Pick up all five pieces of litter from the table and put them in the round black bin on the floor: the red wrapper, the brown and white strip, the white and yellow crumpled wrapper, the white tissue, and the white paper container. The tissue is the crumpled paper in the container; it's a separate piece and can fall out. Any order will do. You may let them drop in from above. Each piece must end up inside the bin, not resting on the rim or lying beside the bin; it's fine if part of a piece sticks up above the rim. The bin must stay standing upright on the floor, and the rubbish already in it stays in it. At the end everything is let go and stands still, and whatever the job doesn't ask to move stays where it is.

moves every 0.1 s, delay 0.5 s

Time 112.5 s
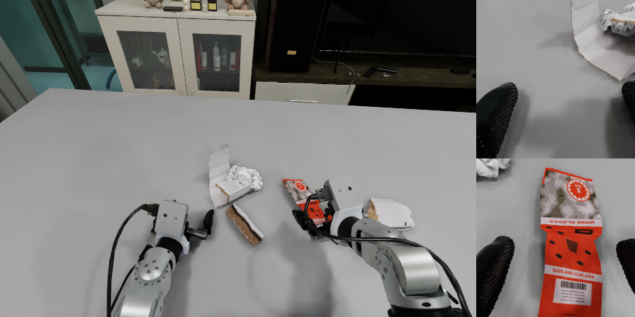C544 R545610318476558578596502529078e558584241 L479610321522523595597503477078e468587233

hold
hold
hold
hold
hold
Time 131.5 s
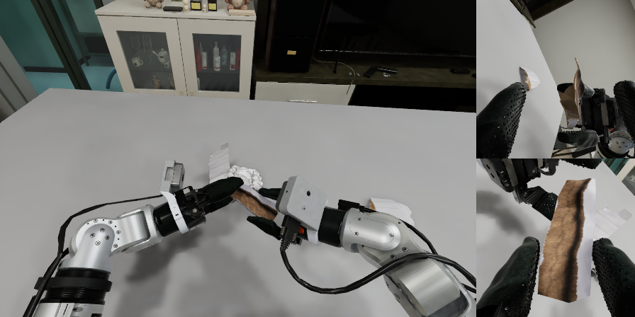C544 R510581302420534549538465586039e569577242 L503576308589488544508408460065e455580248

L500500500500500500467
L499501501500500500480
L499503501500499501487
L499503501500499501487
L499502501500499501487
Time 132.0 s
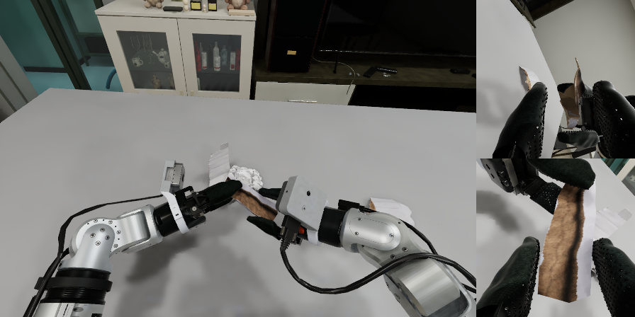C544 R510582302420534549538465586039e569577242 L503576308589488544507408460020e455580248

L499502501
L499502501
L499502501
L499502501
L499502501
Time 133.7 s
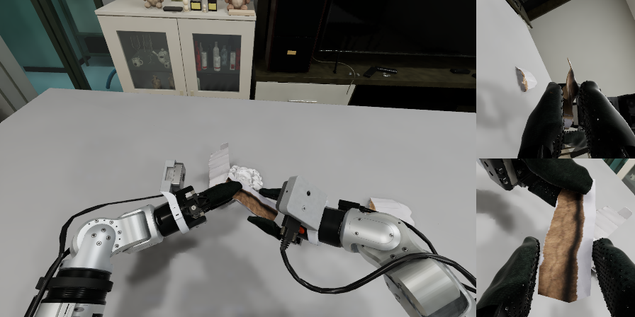C544 R510582302420534550538465586044e569577242 L503576308589488544508409460013e455580248

R502502501 L502495499
R501502501 L501497500
R512497494
R524493487499501500500
R544494484495509501500 L486501496500500501490
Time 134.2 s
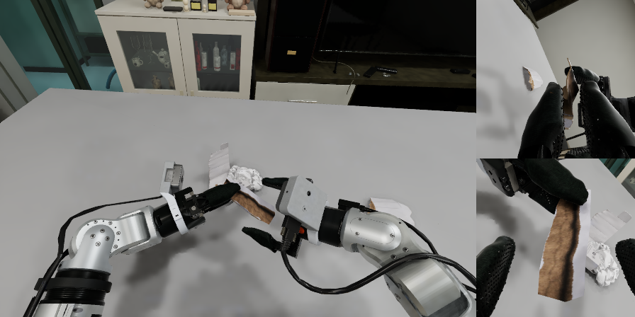C544 R510581301419533549538465586077e570577241 L503577308589489545508408461013e455580248

R559497486492518502500 L471501492501499501490
R567506493488527503500 L447501486502491505490
R568510500486531503500 L432498483504484508490
R568515503485533503500 L422493482507476512490
R570518502484533503500 L420489483509472515490
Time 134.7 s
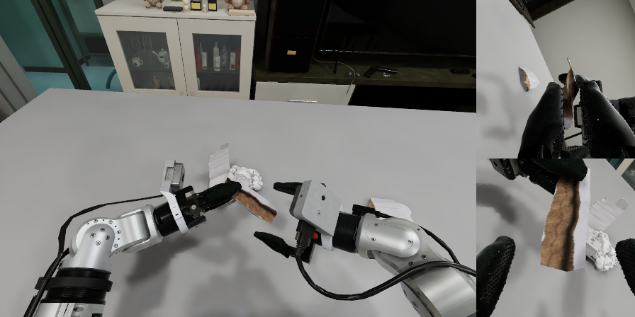C544 R518582298422536552542468585077e572576236 L502576308589488544507408460013e453580245

R571521501483534503500 L418488484511469517490
R570522500483534503500 L417488484510468518490
R561521499485529503500 L416492479508467519490
R553518499487525503500 L416496473504467520490
R537512499490517502500 L420501463499467520490
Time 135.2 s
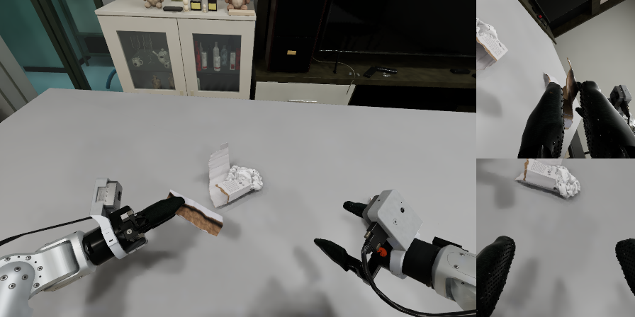C544 R549588297450548572577487562077e576574223 L473577299576498565529412462013e445576230

R525508498493512501500 L424505456495468519490
R513504498496506500500 L431511447490470518490
R506501499 L436515442485471517490
L446520434480474514490
L452522430477475512490
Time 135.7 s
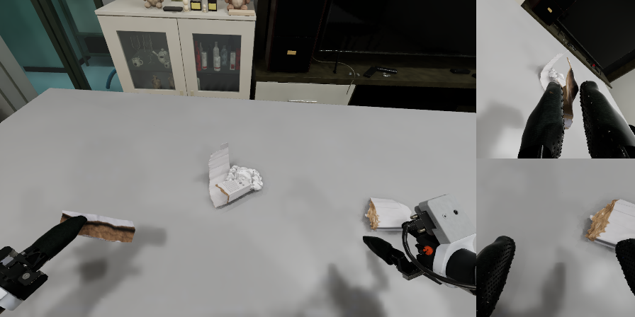C544 R573596297480563575596500526077e576574223 L439576288537507593565426480013e445571210

L457525426474476510490
L458527423472476510490
L459528420471476509490
L460528418471476509490
L464530416470476507490
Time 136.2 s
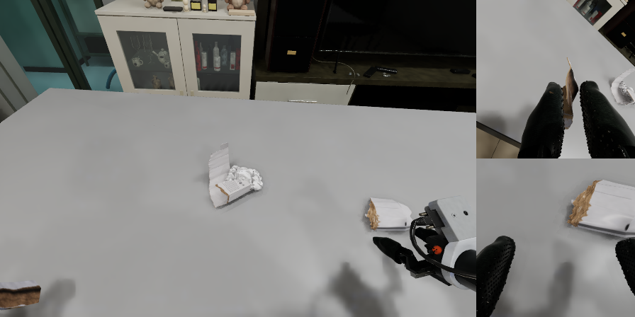C544 R576597297484565574598501521077e576573224 L415584263494532595577441524013e452564196

L468532413469475505490
L481539413469474499490
L493546414470473495490
L511551422472474488490
L524553429475475484490
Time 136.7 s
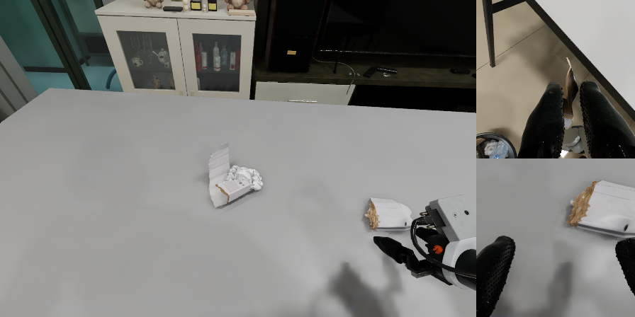C544 R576597297484565574598500521077e576573224 L401597233462561569566465567013e457559189

L531547442480479483490
L533539452484482484490
L525525463487487489490
L518515469490491492490
L509505475492495496490
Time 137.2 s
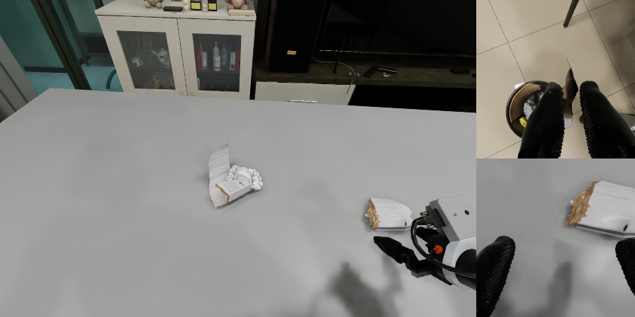C544 R577597297484565574598500521077e576573224 L400619206455585528534488593013e459561190

L504500478493497499490
L500496481494499500490
L500496482494499500490
L499495482494499501490
L499495481494499501490
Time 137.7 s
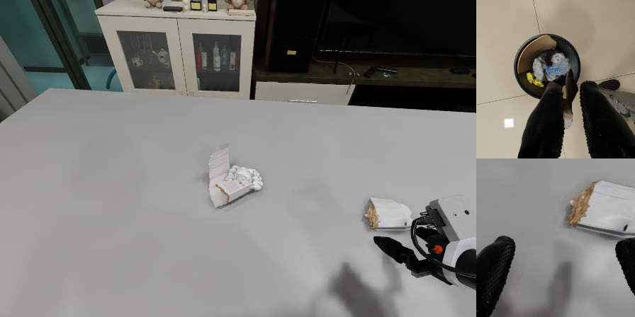C544 R577597297484565574598500521077e576573224 L411632198467594512516493598013e461566192

L499496485495499501490
L498497491
L498498495
L499499497
L499499498
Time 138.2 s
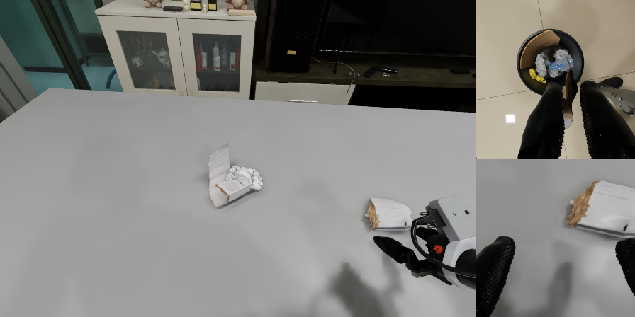C544 R577597297484565574598500521077e576573224 L411632195468594509516496599013e461565192

hold
hold
hold
hold
R503507498500500500460 L500500501500500500540
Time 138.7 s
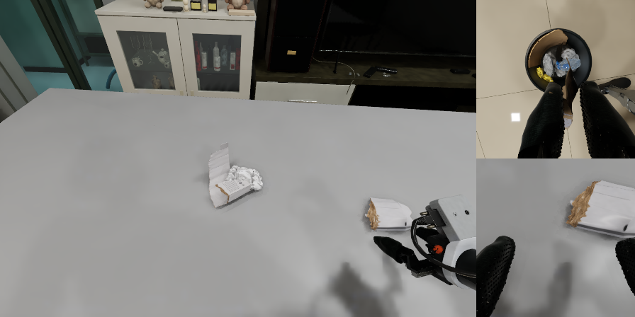C544 R577597297484565574598500521077e576573224 L411631193467594506515499599013e461565191

R507514496500500500460 L500500501500500500540
R509523498501500500460 L500500501500500500537
R509529502501500500460 L501500501501500500517
R505527510500500499468 L501500501501500500505
R500524514500499499485
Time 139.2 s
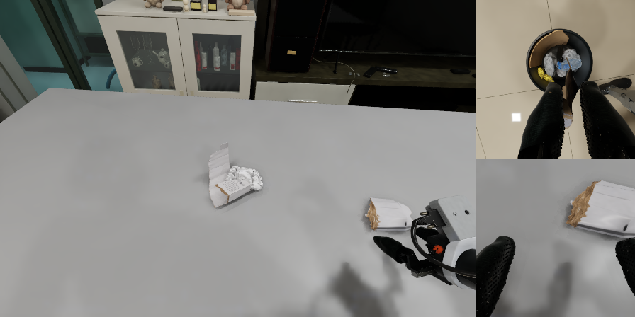C544 R577597297484565574598500521064e576574224 L411631193467594506515499599021e461565191

R497518515
R497516512
R498511508
R498508505
R499504508
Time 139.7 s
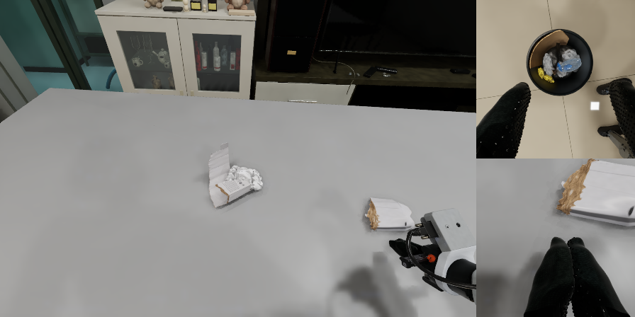C544 R579607299483564575598502521000e575575223 L411631193467594506515499599058e461565191

R500502512
R501502519
R502502523
R503502522
R503503518
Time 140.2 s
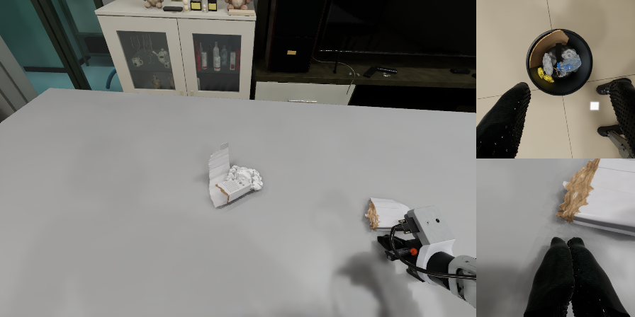C544 R579611303483564575598502521000e574576229 L411631193467594506515499599058e461565191

R502503512
R501502508
R502489499
R503475493
R518467481498491498500
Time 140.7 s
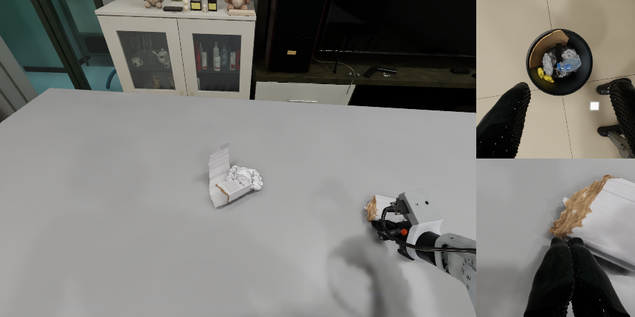C544 R580611313483564575598502520000e574575236 L411631193467594506515499599058e461565191

R532468473496484499500
R540480472495481499500
R536490477496481501500
R527498483497486501500
R521501486497490499500
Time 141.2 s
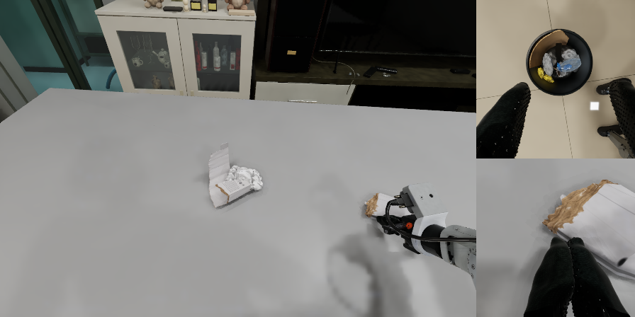C544 R583606311482566573597500524000e576571238 L411631193467594506515499599058e461565191

R510503491497495499500
R505502495498498498500
R501501498
hold
hold
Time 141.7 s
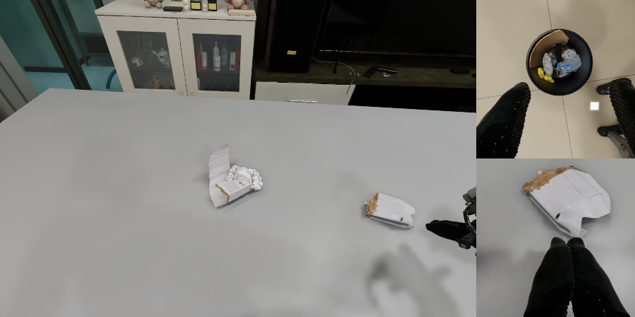C544 R598599302467569564589501545000e584561238 L411631193467594506515499599058e461565191

hold
hold
hold
hold
R500500500500500500540
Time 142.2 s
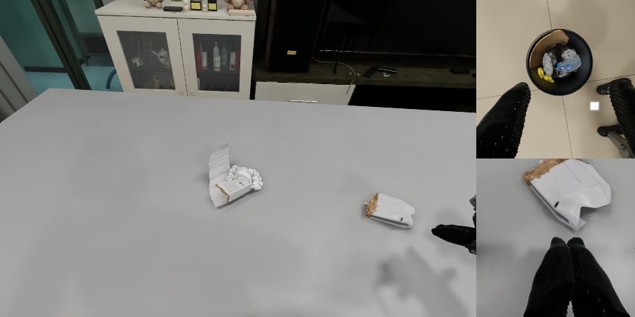C544 R599600301467570563589501546000e584560239 L411631193467594506515499599058e461565191

R500500500500500500540
R500500500500500500540
R500500500500500500525
R500500500500500500511
hold
hold
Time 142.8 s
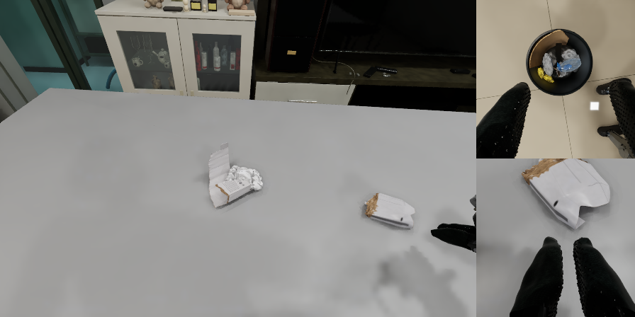C544 R599600301467571562589501546030e584560239 L411631193467594506515499599058e461565191

hold
hold
R500507505499500499500
R499514510497500499500
R498527519494500497500
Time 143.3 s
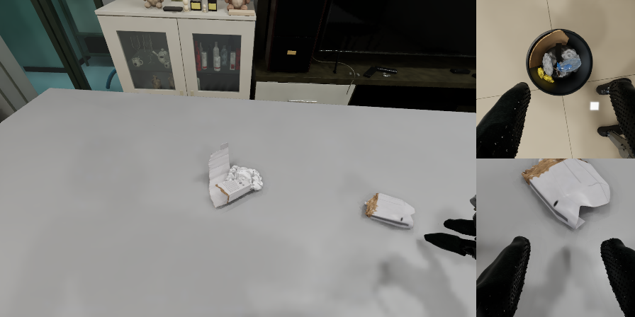C544 R599600301467571562589501546053e583559241 L411631193467594506515499599058e461565191

R497538522491501496500
R493538517490501496500
R487537504490501495500
R492524498493500496500
R495510501497499498500
R498502501
R497502501
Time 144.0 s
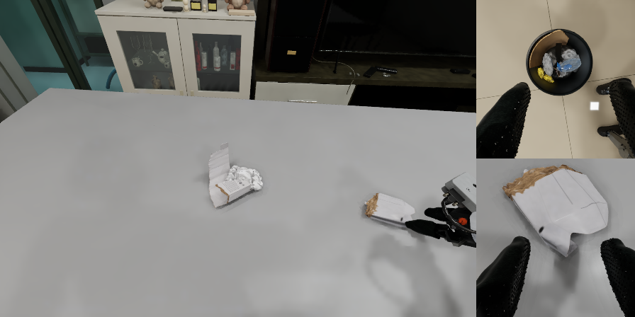C544 R597607312470574560589500545053e579558253 L411631193467594506515499599058e461565191

R496501502
R496501502
R497501501
R498501500
hold
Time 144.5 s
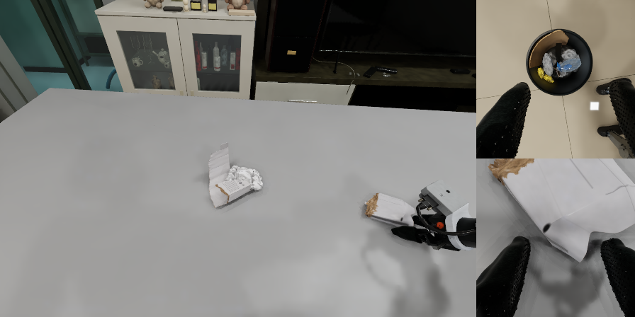C544 R596613311473579555590500544053e576558258 L411631193467594506515499599058e461565191

hold
hold
hold
R494500501
R489501502
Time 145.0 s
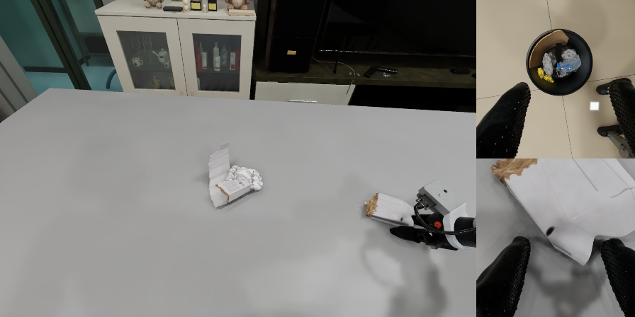C544 R595613311472579555589500545053e576558257 L411631193467594506515499599058e461565191

R487501502
R484499503500500502500e503513484
R488501502499500504500
R494501500
R498501499
R498501499
R498501499
R498501499
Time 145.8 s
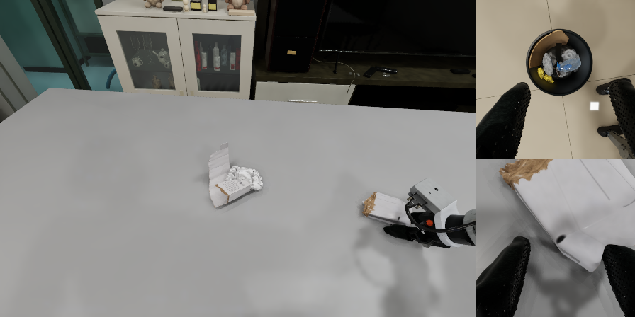C544 R591613312473580554588499547053e577562253 L411631193467594506515499599058e461565191

hold
hold
hold
hold
R500501500500500500495 L490490505501504504520
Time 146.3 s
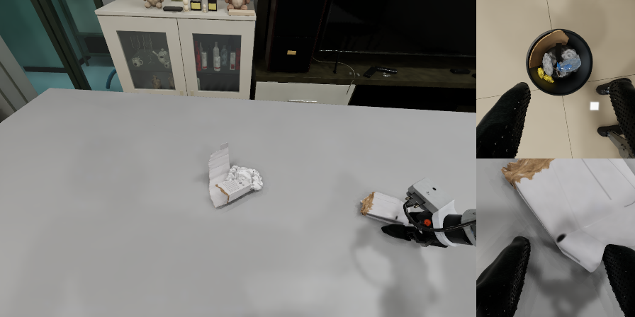C544 R591613312472579554588499547053e577562253 L411631193467594506515499599058e461565191

R500501500500500500495 L481480510503508508520
R500501499500500500494 L468462523507515514511
R500501499499500500494 L459450534511520519500
R500501500499500500494 L464444549517523519500
R501501499499500500494 L474444558521524516500
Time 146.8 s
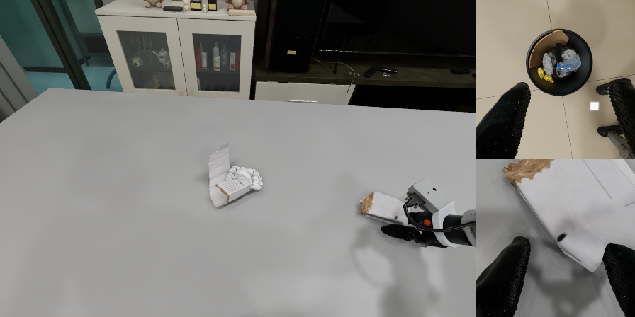C544 R591613312472579554589500546052e577562253 L410630193466594507516499599067e461564190

R500501499500500499494 L490448567524524511500
R500501499500500499494 L501452571526524507500
R500500499499500500494 L515459574527523502500
R501500500499501500494 L522463574527522499500
R501501499500500500494 L528466575527521497500
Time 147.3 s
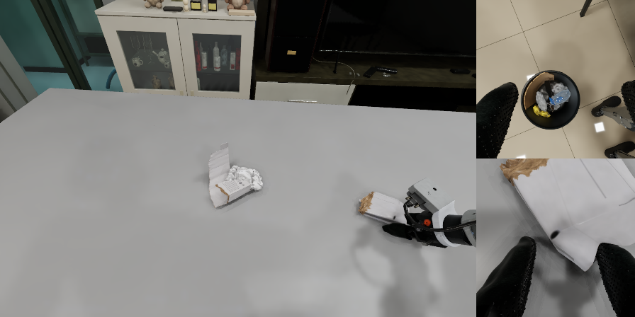C544 R591613312472579555589500546043e577562253 L397611207451580534544489589077e459559188

R500501499500500500494 L530467574526521496500
R500500499500500500494 L532468573526522495500
R500500499500500500494 L533469572525522494500
R500491498500500500494 L539472569523523492500
R501481497500500500507 L544474566521524492500
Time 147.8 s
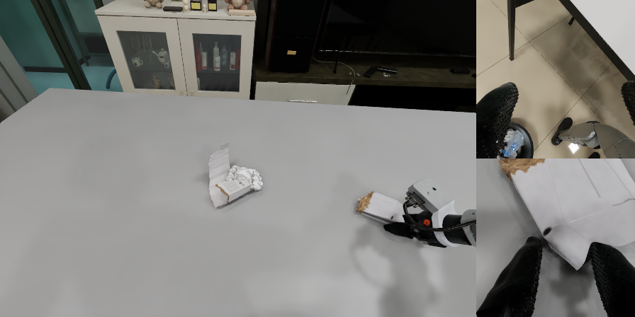C544 R591613312472579555589500546033e577563253 L403594239468557576571461559077e456558189

R486464496505500502500 L552478562518526490500
R472449499511500505500 L557480558515528489500
R446451503518499508500 L564485552510530488500
R432459507523500510500 L569489547506531488500
R425466505525500511500 L574495539501531488500
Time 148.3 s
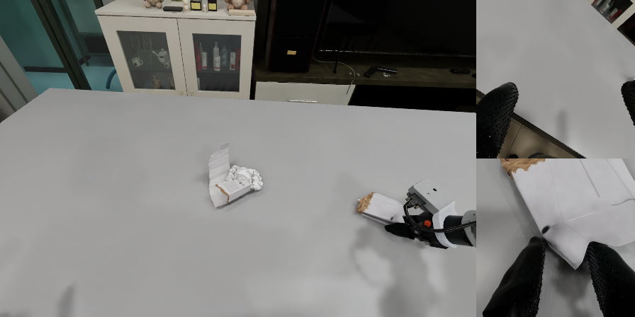C544 R591613310472581552589501546030e577564249 L418581270501526597579441515077e450565198

R428466504526501510500 L577498533498532488500
R431468502525502509500 L580502527494532489500
R431471501524502508500 L581504523492533489500
R440474501521501506500 L582505520490533490500
R448478501519500505500 L582506518490533490500
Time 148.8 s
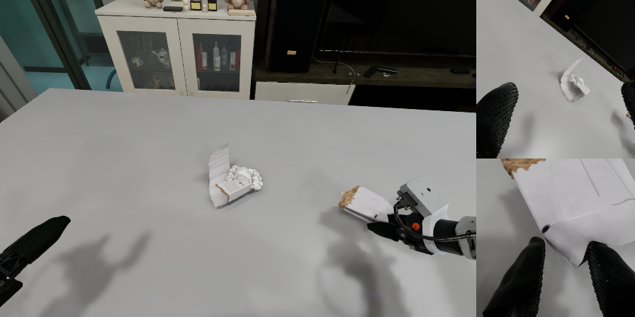C544 R567602307461565565588506547030e576572236 L444575293545508589566430473077e443571215

R466483501515500502500 L582506517490534490500
R476487501511500501500 L581508517490534491500
R488489502507500500500 L577508516490530494500
R493491502505500500500 L573509514491527495500
R498493501504500500500 L564506512495519497500
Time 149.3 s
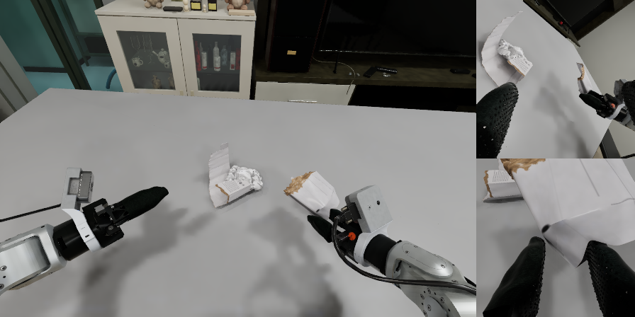C544 R537594306455538581588506546030e561584228 L479575305582504557535418455077e444573238

R498493501504500500500 L556504510497512500500
R498494501503500500500 L543500507500506501500
R499494502 L536495507502503501500
R499495501 L524492506504502501500
R499496501 L518491505504501501500
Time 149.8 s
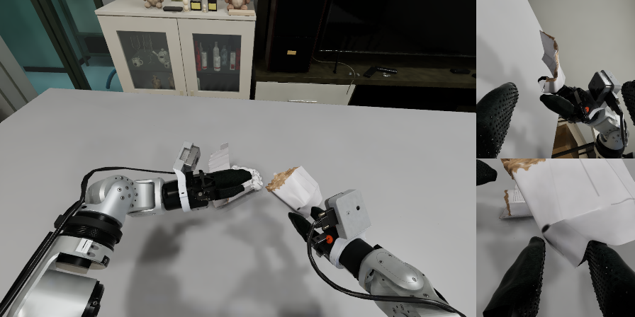C544 R532592306455531583588504547030e557586226 L513577312598496517503409459077e457570263

R499497501 L511490503504502501500
L508488502504502501500
L506487503505502501500
L506487502505502500500
L506487502504502500500
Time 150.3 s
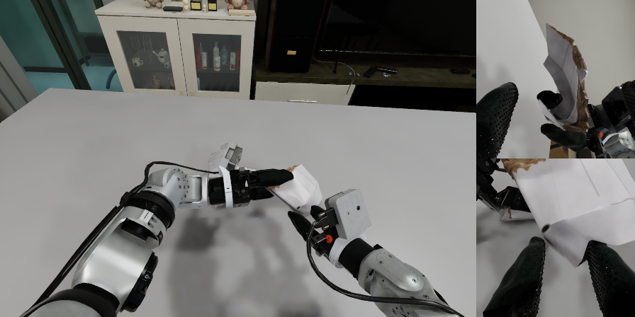C544 R531591306455530584588503547030e556586226 L526580314599497514502407462077e468567270

L506487502505502500500
L505490501503502500500
L503493500
L502496499
hold
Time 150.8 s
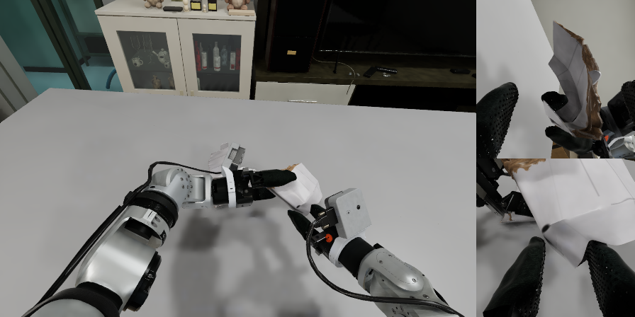C544 R531590306455529584588503547030e556586226 L527580314599497514503408461077e469566271

hold
hold
hold
L500501500500500500460
L500501500500500500460
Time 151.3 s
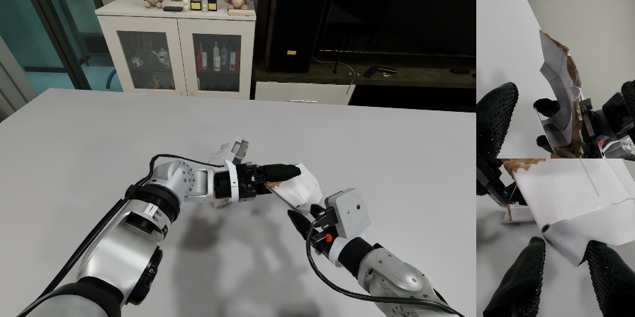C544 R531590306455529584588503547030e556586226 L528577314599497512502409459077e469565271

L500500501500500500460
L500500501500500500460
L500500500500500500468
R501502500 L501499499500501499485
R501502500 L501499498500501499488
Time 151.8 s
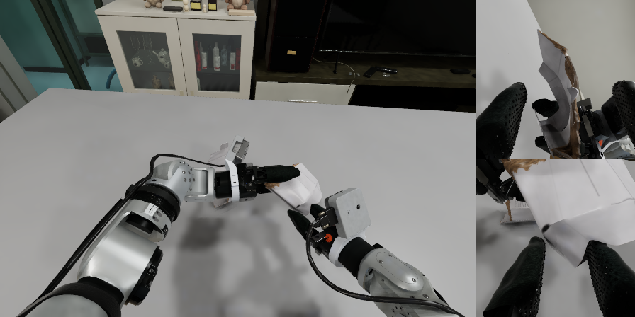C544 R531590306455529584588503547030e556586226 L528577314599497512502409459044e469565271

R501502500 L501499498500501499490
R501502500 L501499498500501499490
L501499499500501499490
hold
hold
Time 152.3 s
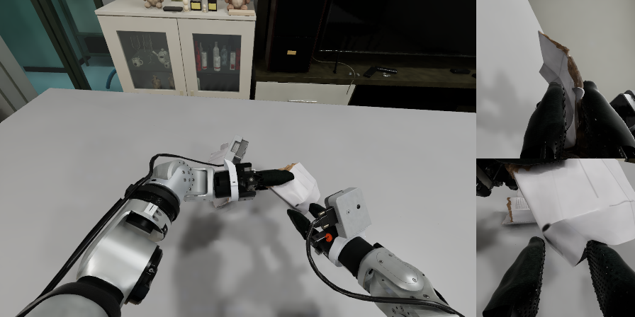C544 R531590306454528584588503547031e556586226 L528578315599498513503409459010e469565271

hold
hold
hold
hold
hold
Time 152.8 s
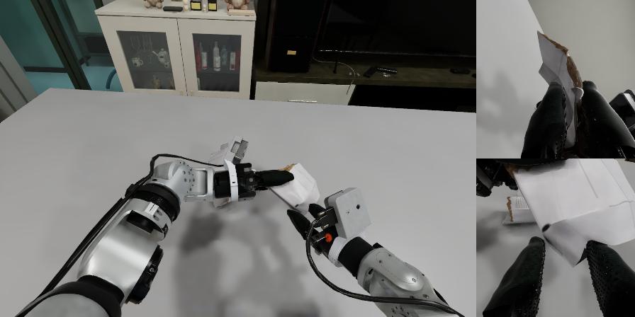C544 R531590306454529584588503547030e556586226 L528578315599497513503409458010e470565272

R501500500500500500540
R501500500500500500540
R500500500500500500535
R498497499501498500517 L497504505501497503490
R498497499501499500506 L497504504501497503490
R498497499 L497502503
R498498500 L498501502
L498501501
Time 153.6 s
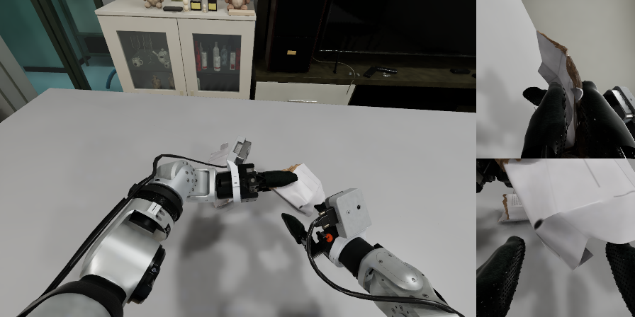C544 R532591307455530584589503546072e556586226 L529576313599494510499409460010e470565272

R506496488
R513492477
R534487472499511499500 L486500500
R549484474498521499500 L471499501500499500490
R552487483498526498500 L448497495502492502490
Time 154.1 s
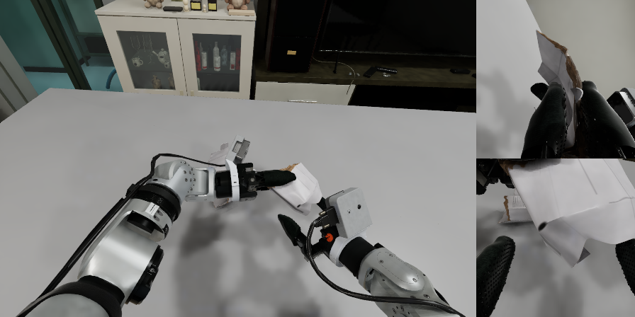C544 R532590307455529584589502546077e556585224 L528577314599497512502409459010e469565271

R546491490497525498500 L434496489504486504490
R532496495497518498500 L428488482508479506490
R522499496498512499500 L430483480511476507490
R510498498500506499500 L428482479513473507490
R503496499 L425482481513471508490
